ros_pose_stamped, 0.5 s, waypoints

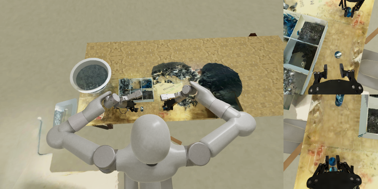R 376 -143 19, -11 55 -83, 98 19 0, 19. L 375 74 73, 20 -53 -83, -94 -35 0, 33. Camera -95 45 1158, 46 -2 -89, -5 -100 -1
right_pose: {position: {x: 0.3756, y: -0.1430, z: 0.0193}, orientation: {x: -0.608, y: -0.737, z: -0.188, w: 0.228}}
right_gripper: {position: 0.0189}
left_pose: {position: {x: 0.3752, y: 0.0740, z: 0.0729}, orientation: {x: 0.785, y: -0.545, z: 0.243, w: 0.168}}
left_gripper: {position: 0.0330}

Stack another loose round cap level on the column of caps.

right_pose: {position: {x: 0.3750, y: -0.1263, z: 0.0441}, orientation: {x: -0.618, y: -0.730, z: -0.190, w: 0.223}}
right_gripper: {position: 0.0058}
left_pose: {position: {x: 0.3774, y: 0.0973, z: 0.0696}, orientation: {x: 0.828, y: -0.475, z: 0.257, w: 0.148}}
